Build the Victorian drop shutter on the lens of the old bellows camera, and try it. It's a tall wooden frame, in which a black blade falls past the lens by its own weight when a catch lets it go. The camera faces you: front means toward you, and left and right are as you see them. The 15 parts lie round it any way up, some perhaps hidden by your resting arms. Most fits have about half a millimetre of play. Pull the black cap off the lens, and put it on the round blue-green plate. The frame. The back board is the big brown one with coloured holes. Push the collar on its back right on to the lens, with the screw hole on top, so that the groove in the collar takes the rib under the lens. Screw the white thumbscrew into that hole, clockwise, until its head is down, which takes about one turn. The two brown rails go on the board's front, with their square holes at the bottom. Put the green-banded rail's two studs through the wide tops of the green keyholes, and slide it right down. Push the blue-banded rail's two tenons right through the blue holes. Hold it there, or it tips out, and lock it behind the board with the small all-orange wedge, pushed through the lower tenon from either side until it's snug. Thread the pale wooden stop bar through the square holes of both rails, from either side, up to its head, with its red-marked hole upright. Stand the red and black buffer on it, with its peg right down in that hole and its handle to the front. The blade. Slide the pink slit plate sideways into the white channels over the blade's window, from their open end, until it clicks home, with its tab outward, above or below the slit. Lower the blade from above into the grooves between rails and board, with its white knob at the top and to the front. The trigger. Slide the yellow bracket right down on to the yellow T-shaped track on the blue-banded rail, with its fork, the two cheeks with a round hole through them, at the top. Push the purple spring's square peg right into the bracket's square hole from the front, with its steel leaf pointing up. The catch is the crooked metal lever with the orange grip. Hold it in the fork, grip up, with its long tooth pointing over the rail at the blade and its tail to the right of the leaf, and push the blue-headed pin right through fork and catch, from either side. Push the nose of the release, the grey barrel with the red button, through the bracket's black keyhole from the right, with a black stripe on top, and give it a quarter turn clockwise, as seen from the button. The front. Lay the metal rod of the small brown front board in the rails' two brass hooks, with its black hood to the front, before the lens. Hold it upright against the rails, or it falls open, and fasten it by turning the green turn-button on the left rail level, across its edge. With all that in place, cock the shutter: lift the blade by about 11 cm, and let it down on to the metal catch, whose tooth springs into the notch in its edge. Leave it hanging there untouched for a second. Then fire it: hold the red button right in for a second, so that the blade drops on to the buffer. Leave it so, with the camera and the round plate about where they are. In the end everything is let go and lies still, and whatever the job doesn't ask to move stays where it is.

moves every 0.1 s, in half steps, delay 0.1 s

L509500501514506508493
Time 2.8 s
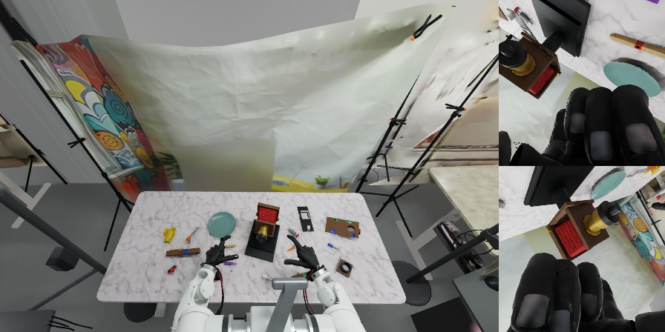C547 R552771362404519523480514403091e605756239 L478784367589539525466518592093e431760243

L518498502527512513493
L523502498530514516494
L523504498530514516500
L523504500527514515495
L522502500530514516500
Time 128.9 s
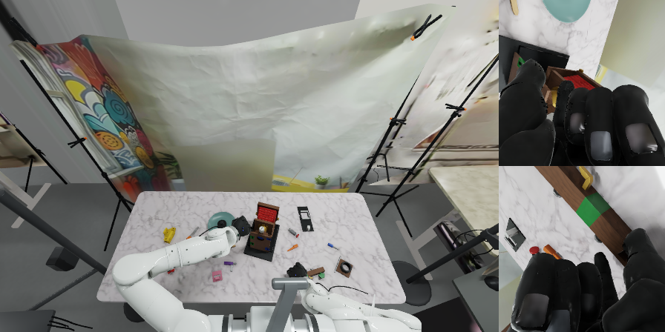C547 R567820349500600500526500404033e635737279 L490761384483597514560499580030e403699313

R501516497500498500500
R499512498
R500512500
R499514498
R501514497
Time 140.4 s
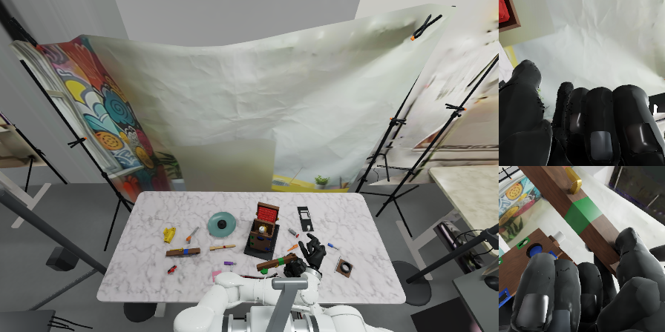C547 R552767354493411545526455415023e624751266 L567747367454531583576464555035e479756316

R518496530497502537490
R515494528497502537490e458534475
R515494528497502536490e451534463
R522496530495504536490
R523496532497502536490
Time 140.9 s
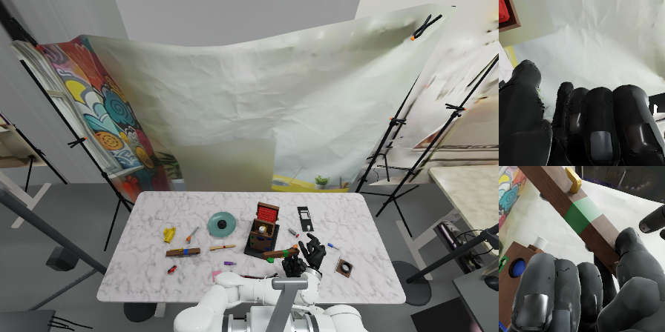C547 R556766361525417550540462416023e615758261 L567747367454531583576464555035e479756316

R518494530497502536490e453526478
R518494530497502536490e450526476
R522496530496504538490
R522496530497504537490
R518494530497502537490
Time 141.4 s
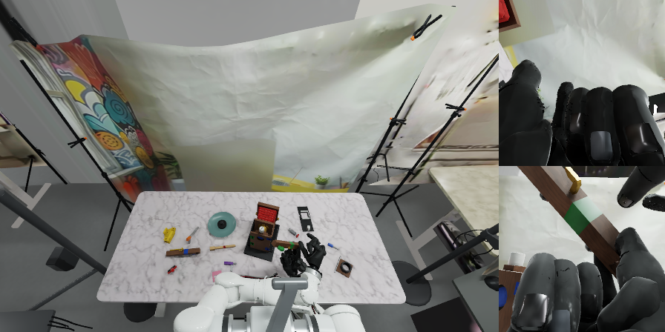C547 R560765369552433553550474417023e605764258 L567747367454531583576464555035e479756316

R519494531497502536490
R517492528498502533490
R516490524498502529490
R512492519498500522490
R506492510501500513490
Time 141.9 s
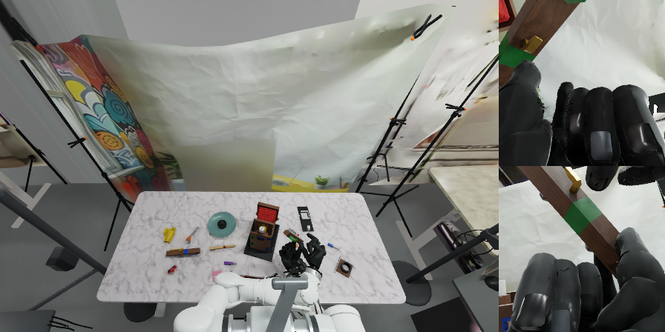C547 R564765375568452555555486418023e599767258 L567747367454531583576464555035e479756316

R506494510500502511490e481506495
R509496512499502513490e479506495
R511496513498502516490
R510496513498502516490
R507494512499500515490
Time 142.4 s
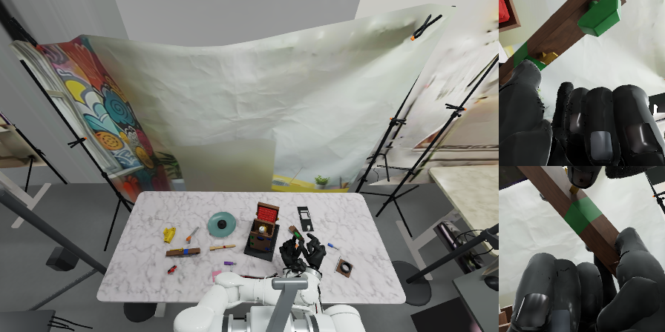C547 R565765378574462555556491418023e596768258 L567747367454531583576464555035e479756316

R505494507501500508490
R503496503
hold
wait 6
L494504513
L488508524
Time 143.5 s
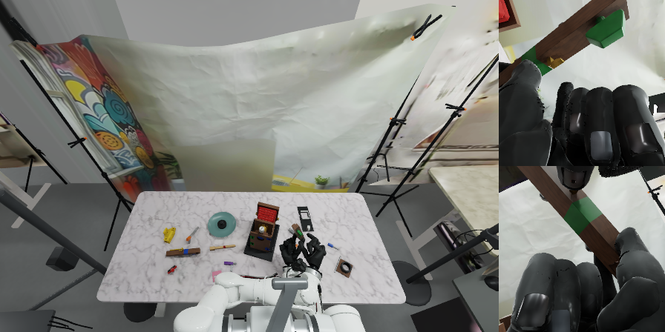C547 R566764379576464555556493418022e595768258 L567748368454531583576465555035e478756316

L484506525
L489504521
L491504516
L494502511
L494502511
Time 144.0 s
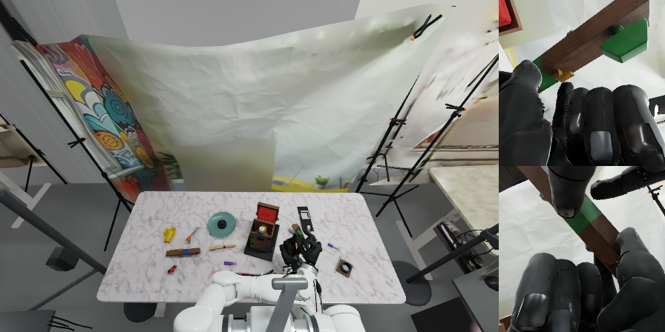C547 R566764379576464555556493418022e595768258 L564749372454531583576465555035e475755318

L494502513
L492502514
L492502514
L495502510501500502463
L498500505501500502463
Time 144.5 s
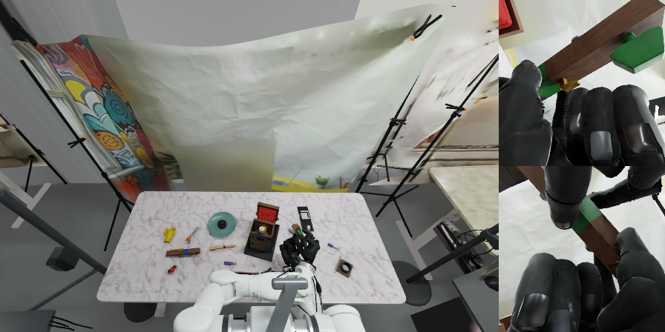C547 R566764379576464555556493418022e595768258 L563750375454531583576465555025e474755319

L501498502500500500480
L501498502502500499480
L498498501502500499480
L498498501
hold
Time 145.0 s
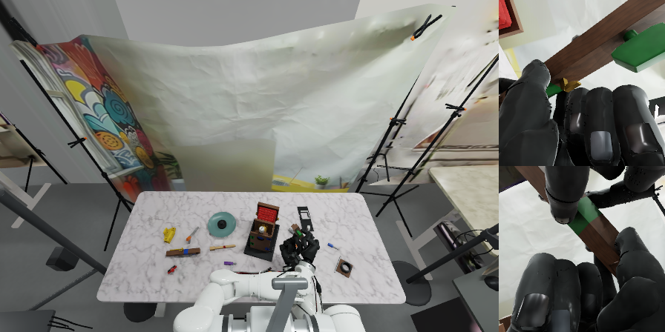C547 R566764379576464555556493418022e595768258 L563750375454531583576465555025e474755319

hold
hold
R500500500500500500520
R500500500500500500520
R500500500500500500512
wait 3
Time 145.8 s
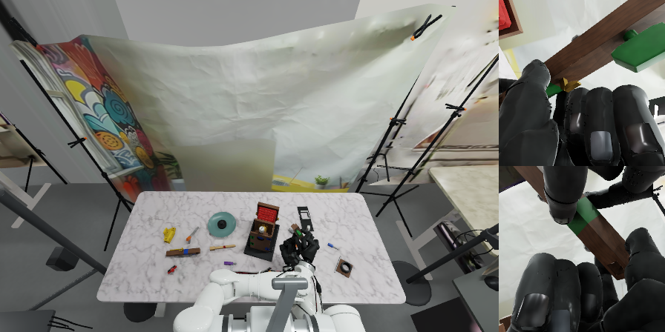C547 R566764379576464555556493418035e595768258 L563750375454531583576465555025e472754320

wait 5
L492472501499506503490
L484444502500510504490
L478426504501512504490
L477428502501512504490
L473428502501512504490
L475430501500512504490e461466532
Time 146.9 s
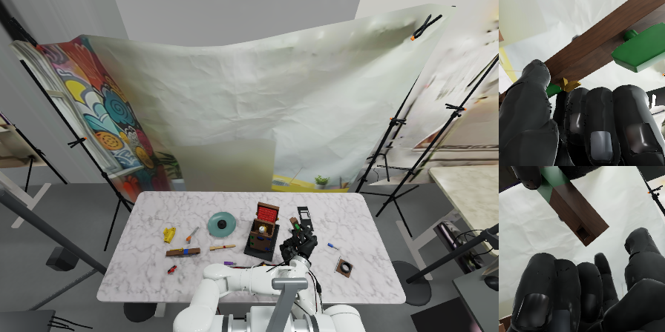C547 R566764379576464555556493418035e595768258 L558735375461529588583469547025e465750325

R485508489497498499500 L469430503500514506490e453460533
R470514477494496500500 L461428504502516506490
R461518472492496501500 L457436504502516506490
R465516477487492501500 L444460505502516506490
R472514483481486501500 L432482507502516506490
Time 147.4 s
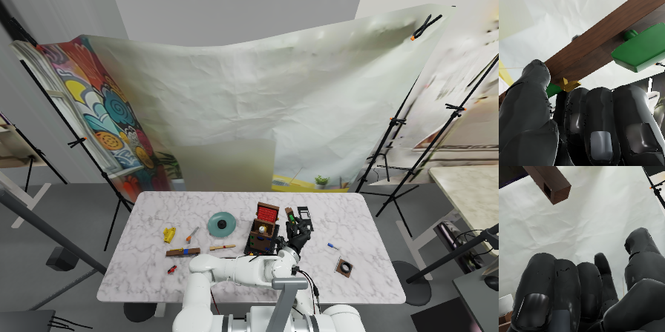C547 R560767374574468559559488420035e595768255 L548720376473527592590474534025e449741329

R479510485479486502500 L430492508500516506490e387448497
R480510488479488502500 L438510505500514506490e394450485
R479512491479486502500 L439528504502512506490
R480510493481486501500 L443544503500514506490
R481510495481488501500e514492492 L449552501500512506490
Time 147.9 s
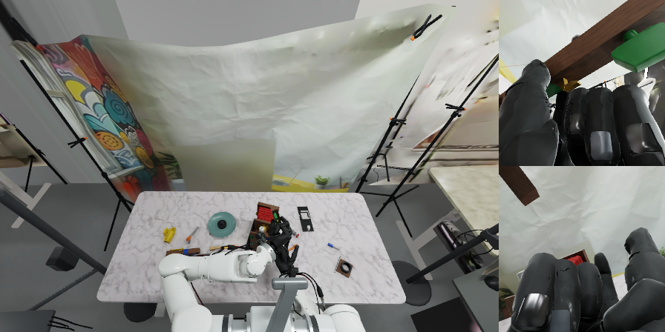C547 R555771372566480573568474431035e601765253 L532725378484525595595478522025e424732324

R479514495478486500500e512492493 L454560498500512506490
R483512496478488500500 L460566496498514507490
R486510497481488501500 L461568498497512508490
R482512498479486502500 L464570497497512508490
R483512500480486499500 L466572496498512507490e466480468
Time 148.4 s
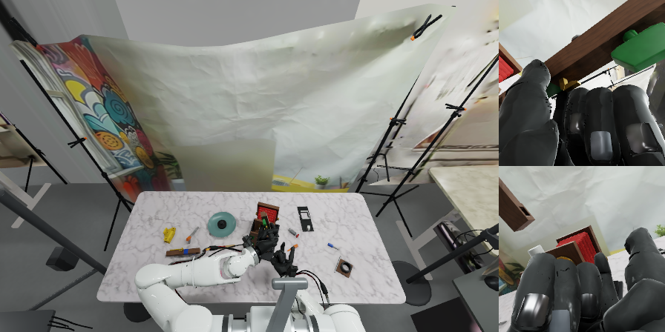C547 R550775371556497583576462447035e605763253 L522739377494524597598482510025e409727313

R484510502481488501500 L469574497498512507490e472482472
R483512500479488502500 L469576497499512509490
R483510500481488501500 L471574496498510507490
R484510502481488501496 L473578496497510508490
R484512502480486499500 L474576495498512507490
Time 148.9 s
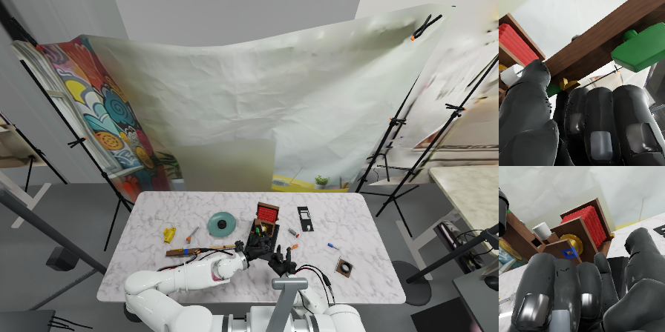C547 R545779371547514587581454464035e609762257 L515756376504523597599488499025e403725307

R484510502480486499500 L474576495498510507490
R484512502481488501500 L474578495497510508490
R484512502481488501500e500504522 L476578494498512507490
R486512501480488499500 L474576495498510507490
R484510502481488501500 L474578495496510506490
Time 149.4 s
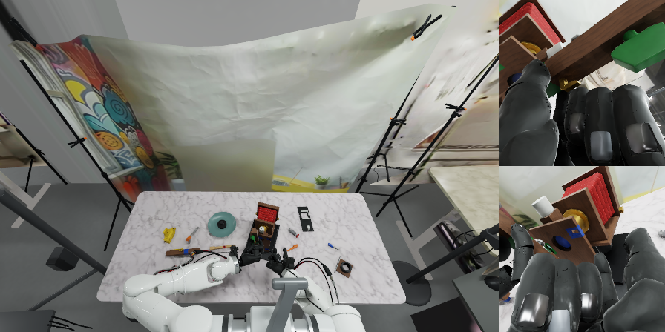C547 R540784370536530588584449483034e611762264 L510774375513523596599493488025e403726305

R484512502481486501500 L478578493498512505490
R486516503480488499500 L477578496498512507490e510504513
R486516503480488499500 L477578496498512507490e514504518
R482516503478488500500 L477574500499512509490
R484516502480488499500 L479572502499512509490
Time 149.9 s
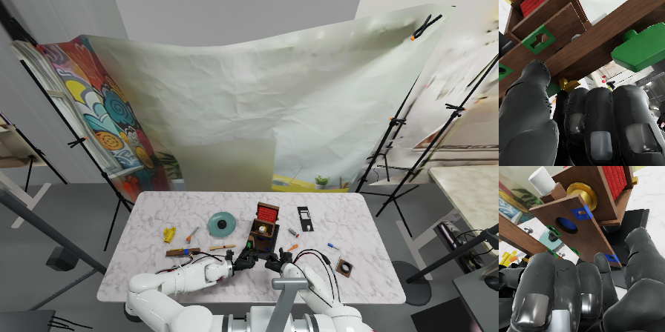C547 R536787370526547584585448503034e611762273 L505792374523525594597497477025e405729307

R490508502489492500500 L487546501500508504490
R486514501483490500500 L498524518
R478522500475484501500 L506510532499504503490
R487514505483490500500 L505502530
R488516502485490499500 L500498517
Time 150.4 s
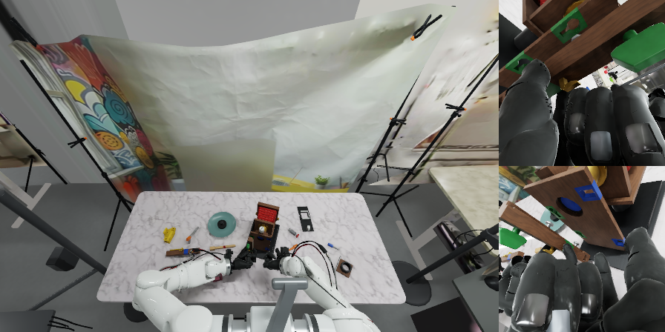C547 R532791371517560578584450519034e610762282 L504798379527526593596500472025e408731310

R480518499478486500500
R484516502480488499500
R493510503491494499500e492500518 Le501492508
R494510500492494501500 Le501492508
R489510500487494501500
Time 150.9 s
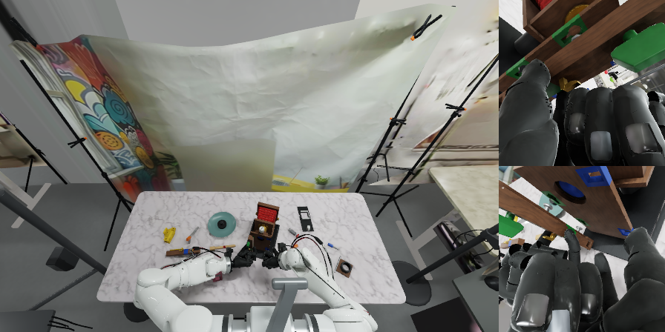C547 R529794370510570571582454533034e608762289 L505798379527526593596500472025e409730311

R490510502487494501500
R489512500487492501500
R489512500487492501500
R492508501491494499500e502490523
R497504499e507492512
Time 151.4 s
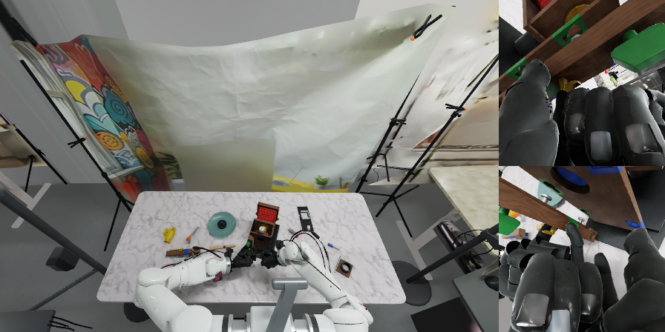C547 R526796371506577564580458543034e606762294 L504798379527526593596500472025e409730312

R502504499
hold
hold
L501500504
L504498509500496500490
L504498511
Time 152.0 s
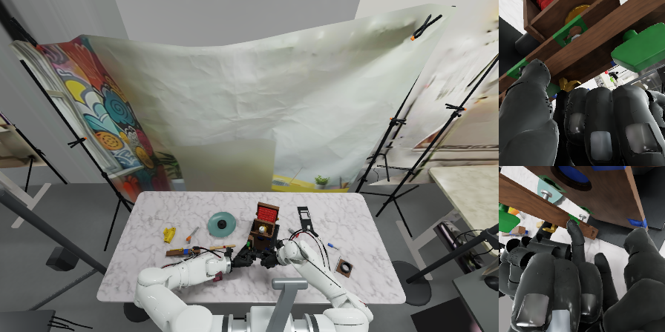C547 R526796371506577563580458543034e606761296 L505798380526526593596500473024e410730312

L504496511503498501490
L503498507
L501498504
hold
hold
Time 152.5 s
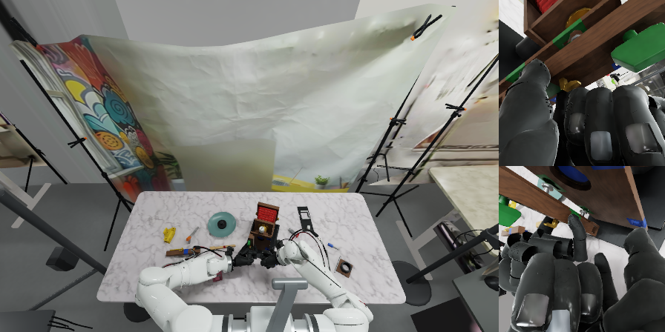C547 R526796371506577563580458543034e606761296 L505798381525525593597501474024e410730313

L500498504
L501498508
L503500507
L503500507
L502500506
L502498506
L503498507
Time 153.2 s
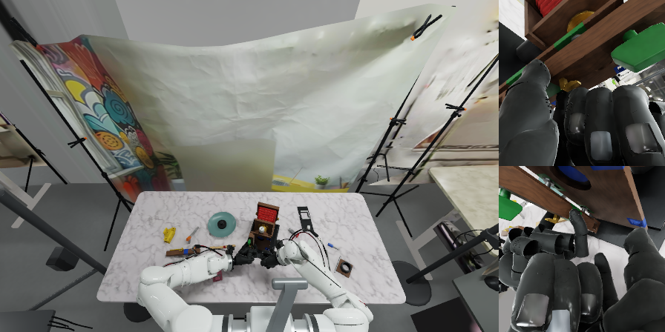C547 R526796371506577563580458543034e606761296 L506798383525525594597501474024e411731314

L504498509
L503498507
L502500506
L502500506
L501498504
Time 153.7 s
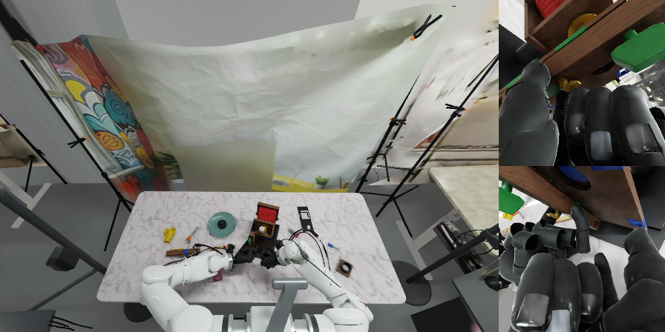C547 R526796371506577563580458543034e606761296 L506798385525525594597501474024e412731314

hold
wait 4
L500500500500504500490
L500504500
L498506501
L500512500
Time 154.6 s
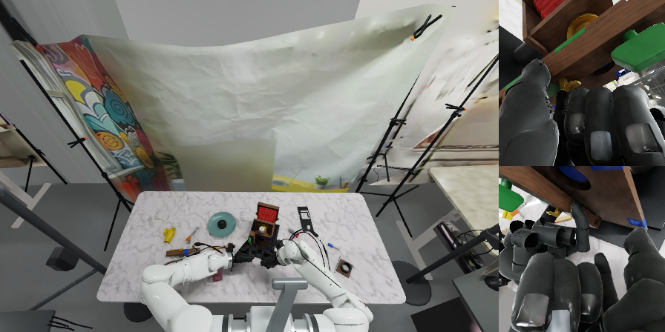C547 R526796371506577563580458543034e606761296 L506798385527525593596501472024e412731315

L500518500
L498518501
L497512499
L500500500500500500490
hold
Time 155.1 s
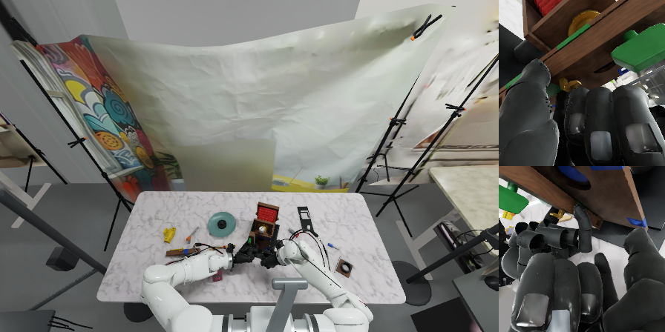C547 R526796371506577563580458543034e606761296 L506799385527524593596500472024e413732315

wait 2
L500504500
L500506500
L500508500
L499510496
L495510491497498503490
L491512488495496504490
L493512488
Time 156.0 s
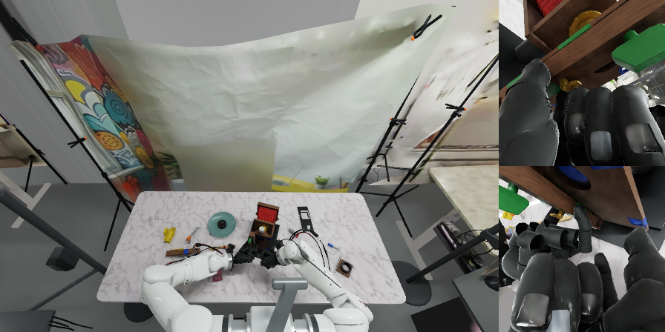C547 R526796371506577563580458543034e606761296 L506799384526525593596500473024e413732315

L498514494
L503518501497502503490
L505520502
L504516500498502501490
L503512497501502497490
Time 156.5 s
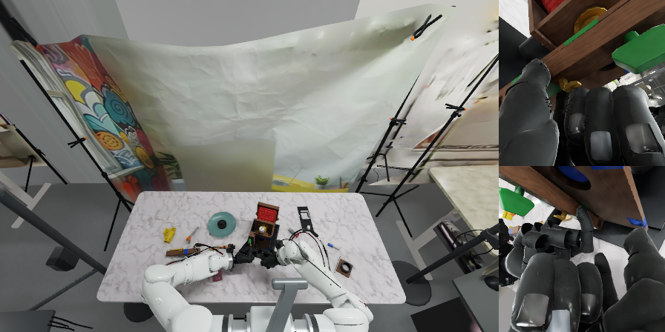C547 R526796371506577563580458543034e606761296 L506801385527526593596500472024e413732315

L503508497
L503506497
L503506497
L503506497
L503506497
L503506497
L503506497
L503506497
L503506497498500501527
L503506497498500501527
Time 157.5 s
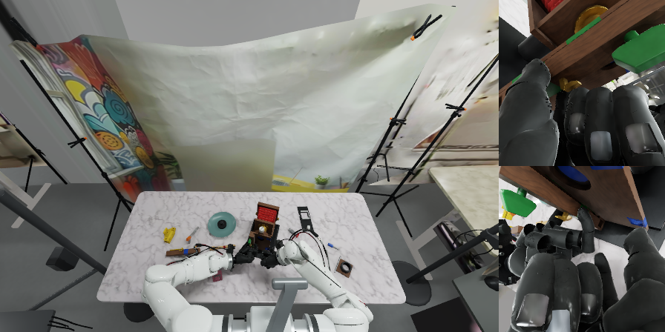C547 R526796371506577563580458543034e606761296 L506802385527525593596500472025e414733316

L503506497498500501518
L501504497
L500504496
L500504496
L499504498
L499504498
L499504498
L499504498
L499504498
L499504498
L501504497
L501504497
L501504497
L499504498
L499504496
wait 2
R515504501494512507500 L491494471497498497500
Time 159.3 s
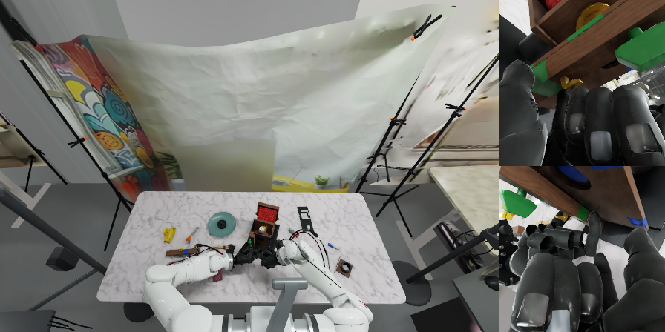C547 R526796371506577563580458543034e606761295 L507802385527526593596500472044e413733315

R532508500485522512500 L484486442494496496500
R526506501487516510500 L488492451494496496500
R529506504487518510500 L478494470487492488500
R534510500481524512500 L460494479478484483500
R524506501488516507500 L445500485474482482500
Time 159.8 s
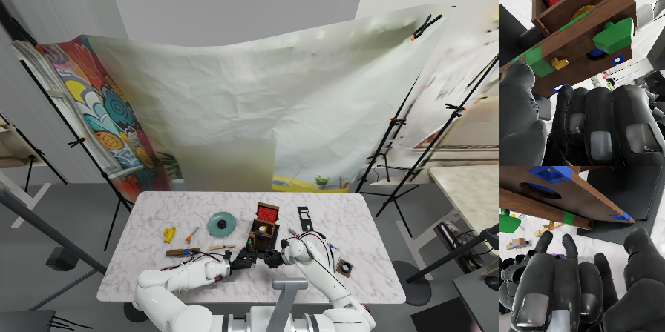C547 R534799370509586551590471533034e606763291 L500800376522534592597489481044e408730309

R507500502497506503500e482512488 L444502489473484480500
Re481512490 L438504496475482480500
L437504497475482480500
R499496503 L437506497475482480500
R496496501 L435506499476482482500
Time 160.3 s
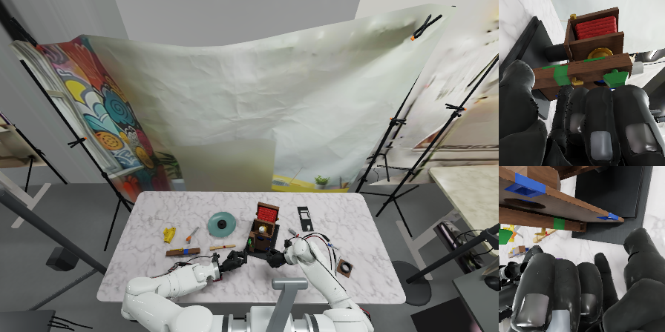C547 R535799370510587549591473531034e605764288 L485799375516551585594467502044e402727302

R498496501 L434506500474482482500
L434504500474482482500
L434504500476482482500
L434504502475482480500
L433504504475482480500
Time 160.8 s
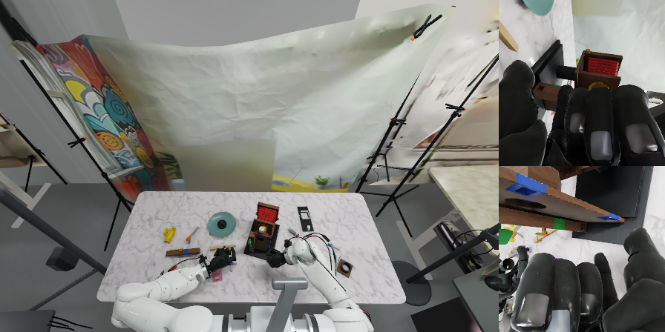C547 R535799370509587549591473531034e605764288 L468800376514568572584454527044e398724296

L432504503476482482500
L432504503476482482500
L433504504476482482500
L433504504476482482500
L433504504476482482500
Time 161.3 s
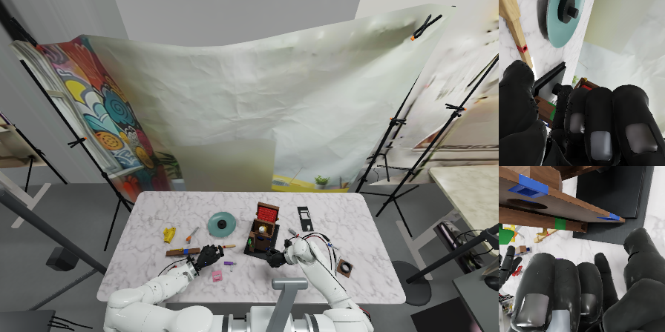C547 R535799370509587549591473531034e605764288 L451801377517580558569449551044e395720291

L433504504476482482500
L431502505475482480500
L431502503475482480500
L431502505476482482500
L433502504474482482500
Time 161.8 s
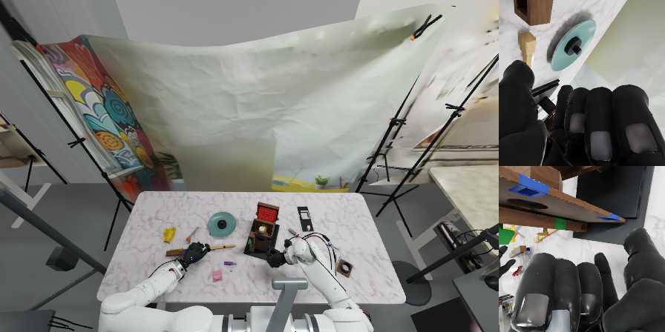C547 R535799370509587549591473531034e605764288 L434802378525588541549452573044e393717287

L431502505476482482500
L430500508476482482500
L432500507476482482500
L431500510476480482500
L430502508476480482500
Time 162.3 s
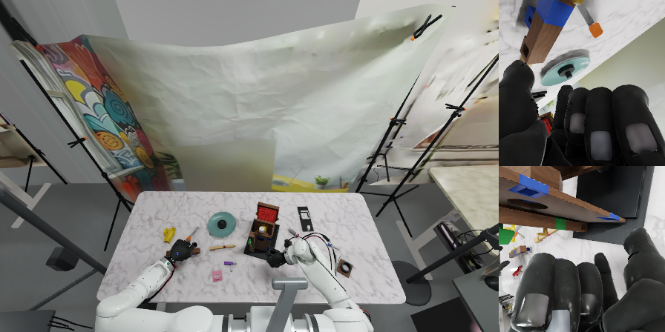C547 R535799370509587549591473531034e605764288 L418803379537590524527465590044e393716285

L430502508476482482500
L430502508476482482500
L433502509476480482500
L436502507476482483500
L460500507486490491500
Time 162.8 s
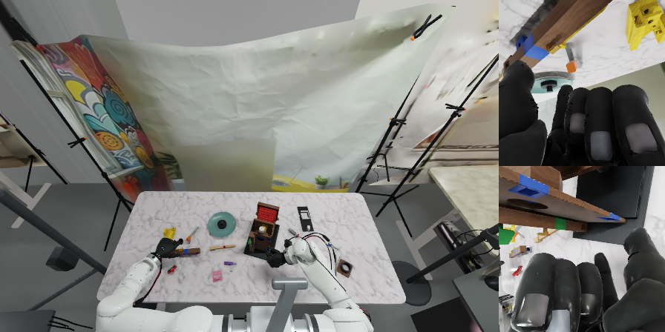C547 R535799370509587549591473531034e605764288 L401804380550586510506484599044e393716287

L466500507488492492500
L468504506487490488500
L464502506488488492500
L475502503490492495500
L488508502494496496500
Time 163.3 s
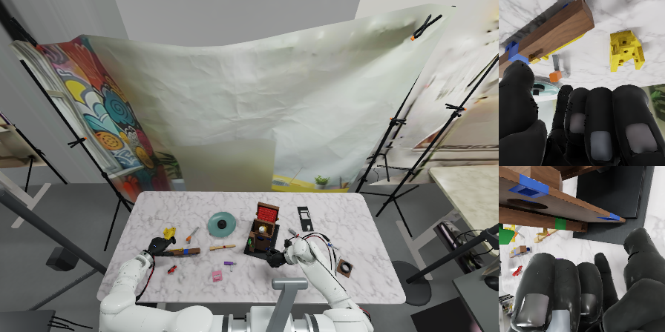C547 R535799371509587549591473531034e605764288 L393805381556583506497495600044e394718289

L500512504496498495500
L503516501494498496500
L499518498495496498500
L499518498495496498500
L501518497
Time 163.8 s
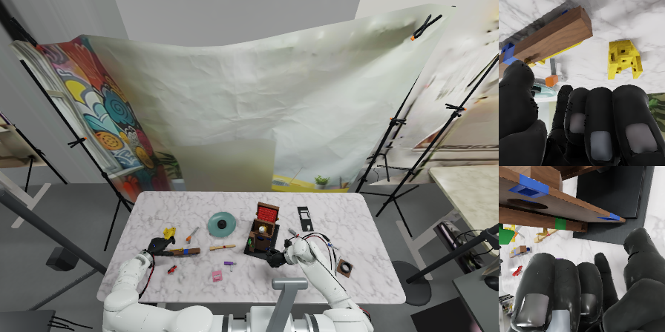C547 R535799371509587549591473531034e605764288 L393808382558581505494498600044e395720291

L501512497
L500508496
L499504498
hold
hold
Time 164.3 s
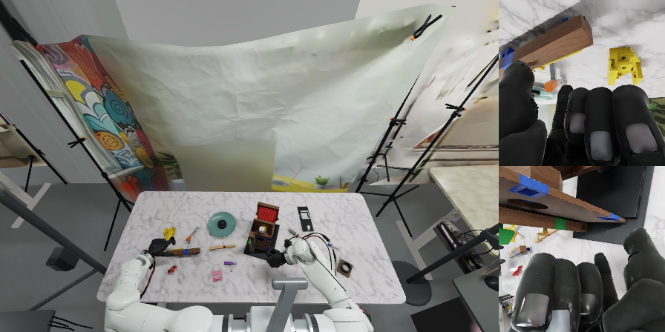C547 R535799371509587549591473531034e605764288 L393809382558581504494499600044e395721292

hold
R501502502e501500502
R501506504502498495500e500498504
R505512509505498490500e501498508
R507518512508498486500e501496513
R512522519510496481500e501494514
R516526524512496476500e503494518
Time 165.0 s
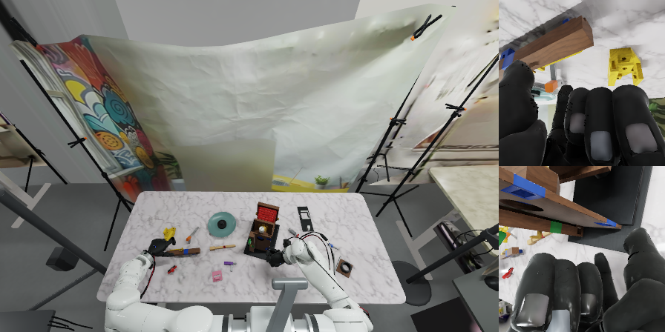C547 R536801374516582555587462531034e605763291 L393809381558581504494499600044e395721292

R520526529513494473500e504492522
R523526532516494470500e505490524
R528524539521492466500e506488526
R529520542524490463500e505488528
R532516550527488459500e505486530
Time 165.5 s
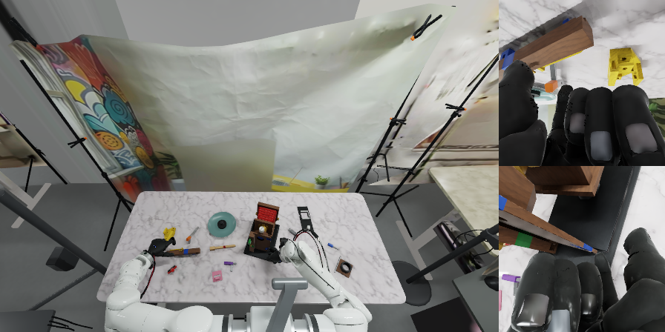C547 R542806383533564570571434526034e605761297 L393809381558581504494499600044e395721292

R534508553530488456500e504484533
R535500557533486453500e506480532
R534490560535482452500e507478534
R532482561536480450500e507476534
R528472562540478448500e507476534
